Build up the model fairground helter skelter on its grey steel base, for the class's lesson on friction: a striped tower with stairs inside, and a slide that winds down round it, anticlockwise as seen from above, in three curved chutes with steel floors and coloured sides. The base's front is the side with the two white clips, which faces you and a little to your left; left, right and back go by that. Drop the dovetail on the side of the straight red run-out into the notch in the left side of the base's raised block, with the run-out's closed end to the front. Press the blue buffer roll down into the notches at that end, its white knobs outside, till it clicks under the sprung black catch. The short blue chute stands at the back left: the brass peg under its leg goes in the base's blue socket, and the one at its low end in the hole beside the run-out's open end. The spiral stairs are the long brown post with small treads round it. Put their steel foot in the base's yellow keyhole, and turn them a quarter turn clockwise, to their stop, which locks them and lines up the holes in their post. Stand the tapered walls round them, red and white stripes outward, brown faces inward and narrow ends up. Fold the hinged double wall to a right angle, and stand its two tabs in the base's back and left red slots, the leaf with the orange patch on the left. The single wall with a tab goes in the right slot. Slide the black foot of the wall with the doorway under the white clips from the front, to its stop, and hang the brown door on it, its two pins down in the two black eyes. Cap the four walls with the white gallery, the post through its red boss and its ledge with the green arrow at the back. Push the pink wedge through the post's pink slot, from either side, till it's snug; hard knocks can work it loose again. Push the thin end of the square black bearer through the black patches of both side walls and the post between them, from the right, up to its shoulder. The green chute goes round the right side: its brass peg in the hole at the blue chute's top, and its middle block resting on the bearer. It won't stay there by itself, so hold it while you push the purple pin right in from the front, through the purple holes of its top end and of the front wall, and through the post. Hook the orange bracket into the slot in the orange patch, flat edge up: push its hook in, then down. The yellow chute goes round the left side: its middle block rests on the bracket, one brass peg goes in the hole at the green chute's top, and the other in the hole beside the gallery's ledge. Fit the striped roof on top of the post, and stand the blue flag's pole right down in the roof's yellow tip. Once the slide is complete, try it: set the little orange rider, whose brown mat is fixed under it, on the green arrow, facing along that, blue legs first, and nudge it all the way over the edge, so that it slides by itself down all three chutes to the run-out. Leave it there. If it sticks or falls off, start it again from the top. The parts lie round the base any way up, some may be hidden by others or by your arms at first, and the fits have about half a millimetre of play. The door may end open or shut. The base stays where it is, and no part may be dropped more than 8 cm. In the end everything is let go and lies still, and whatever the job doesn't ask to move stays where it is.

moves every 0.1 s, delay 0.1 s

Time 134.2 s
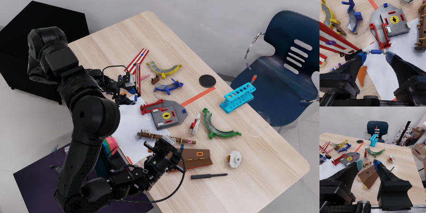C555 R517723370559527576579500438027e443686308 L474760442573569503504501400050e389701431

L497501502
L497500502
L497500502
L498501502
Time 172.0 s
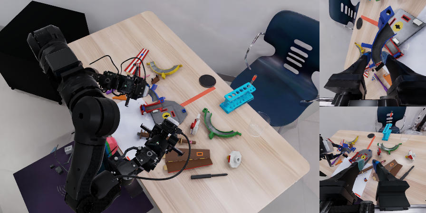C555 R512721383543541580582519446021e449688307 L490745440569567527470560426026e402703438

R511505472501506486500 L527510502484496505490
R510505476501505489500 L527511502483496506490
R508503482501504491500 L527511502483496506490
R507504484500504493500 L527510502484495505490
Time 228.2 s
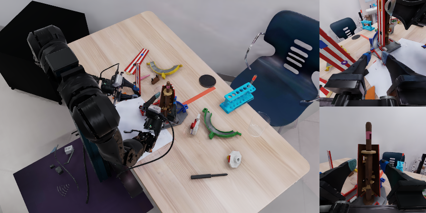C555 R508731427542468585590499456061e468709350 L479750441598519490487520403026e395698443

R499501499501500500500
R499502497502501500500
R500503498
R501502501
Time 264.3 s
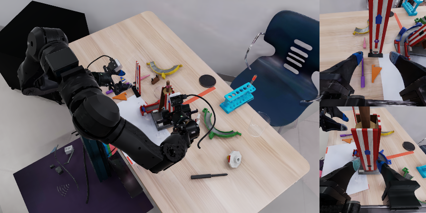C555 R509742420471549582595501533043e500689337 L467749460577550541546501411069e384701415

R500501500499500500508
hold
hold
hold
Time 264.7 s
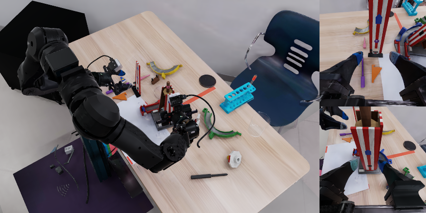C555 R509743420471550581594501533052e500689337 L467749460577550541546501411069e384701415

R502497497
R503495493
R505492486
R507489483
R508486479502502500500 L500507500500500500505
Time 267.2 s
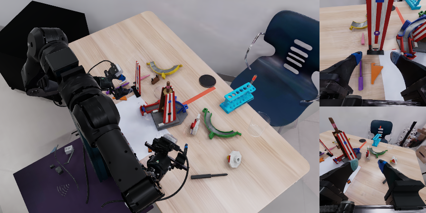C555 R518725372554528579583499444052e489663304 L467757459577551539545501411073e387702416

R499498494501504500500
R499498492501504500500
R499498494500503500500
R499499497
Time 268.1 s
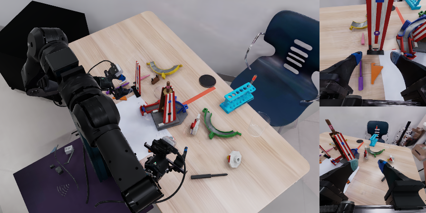C555 R517724369559527576579500439052e489663304 L467757460577551539545501411073e387703416

L516508508
L517507509
L514506508
L512504506
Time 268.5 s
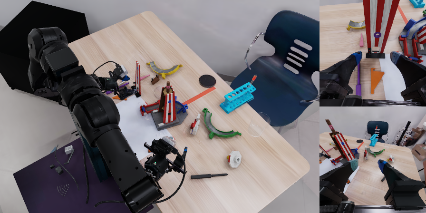C555 R517724369559527576579500439052e489662304 L472761462576551539545501411073e392705418

L509502505
L507502503
L505502503
L504502502
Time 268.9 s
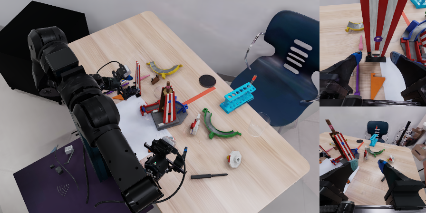C555 R517724369559527576579500439052e489662304 L475762463576551539545501411073e396706420

L502501502500500499460
L501500500500500499460
L500500500500500500460
L500500500500500500460
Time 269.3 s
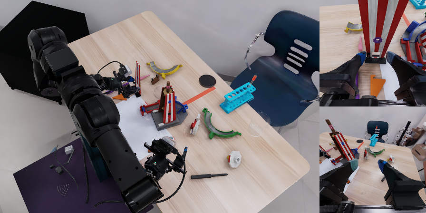C555 R517724369559527576579500439052e489662304 L476762464577550539545500411052e397707420

L500500500500500500460
L500500500500500500460
L498498501500499501490
L497496502
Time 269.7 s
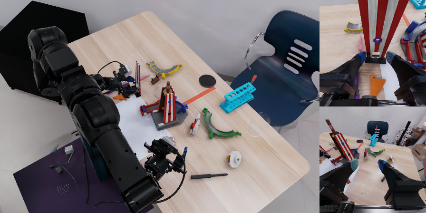C555 R517724369559527576579500439052e489662304 L476762464577550539545501411052e396707420

L497492502
L497490502
L497486503
L497482503
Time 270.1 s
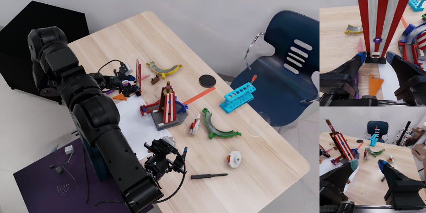C555 R517724369559527576579500439052e489662304 L477759463577551539545500411052e395706419

L496479503
L496478503
L496486503
L496494503
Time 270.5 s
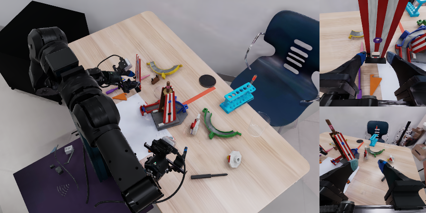C555 R517724369559527576579500439052e489662304 L477752463577550539545500411052e392705419

L496500502
L496500503
L497500503
L497500503
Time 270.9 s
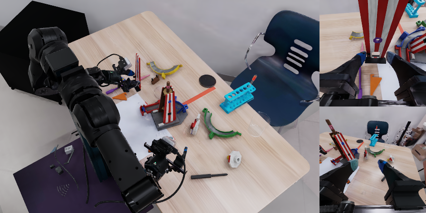C555 R517724369559527576579500439052e489662304 L476751463577550539545500411052e392705419

L498500502
hold
hold
hold
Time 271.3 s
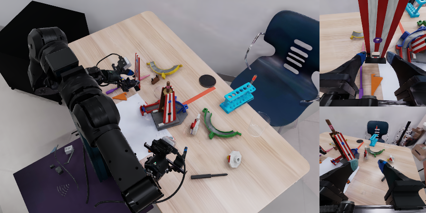C555 R517724369559527576579500439052e489662304 L476751464577551539545500411052e392705419

hold
L506498489499500500490
L511497479498500500490
L518496467497502500490
L519497461497502501490
L519497462498502501490
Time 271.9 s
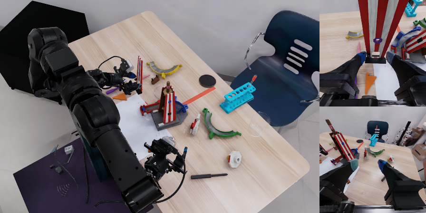C555 R517724369559527576579500439052e489662304 L479750457576552539545501411052e393705416

L519498462499502501490
L519499462500503500490
L519499461499503500490
L519500461499504499490
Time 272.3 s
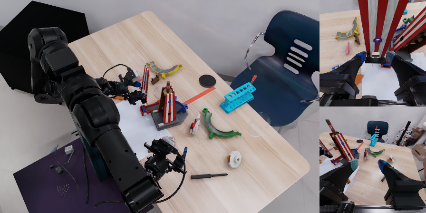C555 R517724369559527576579500439052e489662304 L485750444575554537543502410052e395707411

L519501461499505498490e509503498
L519501463499505497490e509503502
L514499478500504498490
L512499484501503497490
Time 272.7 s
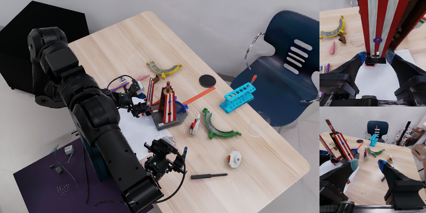C555 R517724369559527576579500439052e489662304 L490751430577555532538501407052e398707409

L512499483501502497490
L512501478500503498490e508503503
L511498484500502498490e507503508
L510500489501503498490
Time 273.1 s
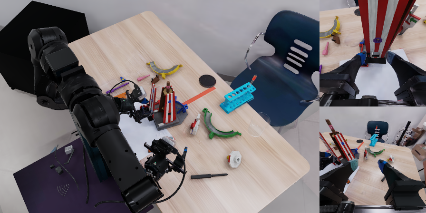C555 R517724369559527576579500439052e489662304 L493752424579553531536500407052e400708408

L508503494502502498490
L506505493
L506503492
L507502494e506502506
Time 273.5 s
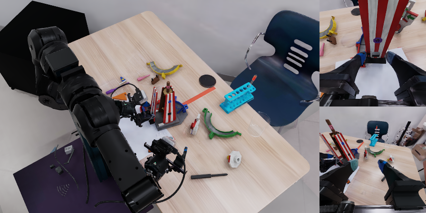C555 R517724369559527576579500439052e489662304 L494754422579553530535501406052e402708410

L506503496e506502509
L506504499501502498490
L504503502
L503500500
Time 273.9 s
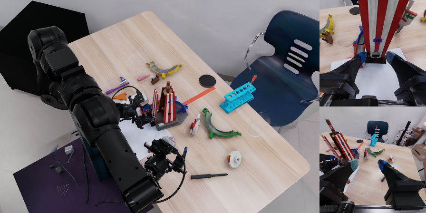C555 R517724369559527576579500439052e489662304 L495756421580552530535500406052e403709411

L504498500
L504498500
L504497499
L503497499
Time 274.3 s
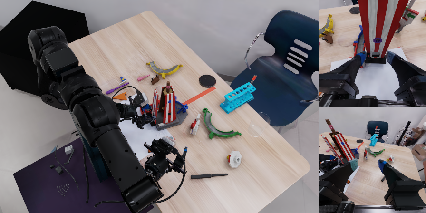C555 R517724369559527576579500439052e489662304 L495757421580552530535500406052e403709411

L502498499
L502499499
hold
hold
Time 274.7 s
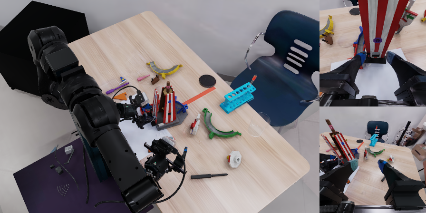C555 R517724369559527576579500439052e489662304 L496756421580551530535500406052e404709411

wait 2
L501501500
L502501501501501499490
L502501501
hold
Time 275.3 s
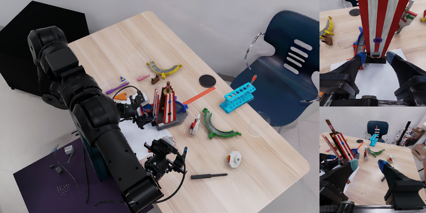C555 R517724369559527576579500439052e489662304 L496756421581550530534501406052e404709412

hold
hold
hold
L501502499
L501503499499499500490
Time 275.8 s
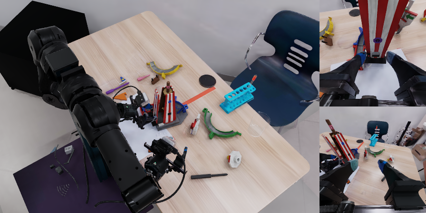C555 R517724369559527576579500439052e489662304 L496756421581550530534501406052e404709412

L501504499
L500503500
L500503501
L499504501
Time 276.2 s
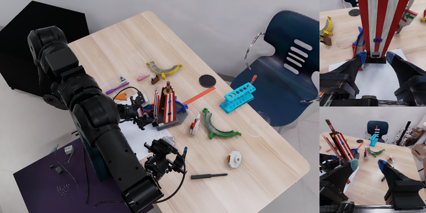C555 R517724369559527576579500439052e489662304 L497757421582550530534501406052e405709412

L499503501e501501506
L498503500e501500506
L498503500
L498503501
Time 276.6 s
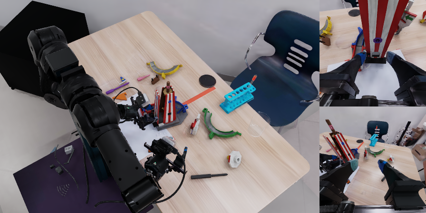C555 R517724369559527576579500439052e489662304 L497757421582549529534499406052e406709413

L498503501
L498503501
L498502501
L500500500500500500490
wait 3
L501499500
L501498501500500502490
L503498501
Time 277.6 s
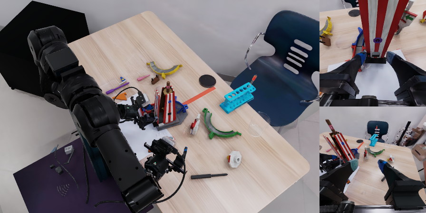C555 R517724369559527576579500439052e489662304 L497757421582550529534500406052e406709413

L506498501
L508498502
L509498502
L508498502
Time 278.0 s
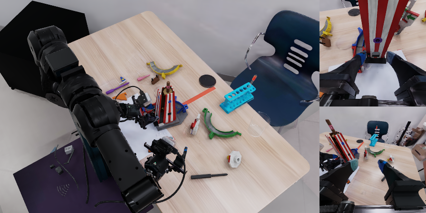C555 R517724369559527576579500439052e489662304 L499757422581551529534501406052e407710414

L508498502
L507498502
L506499502
L505499502
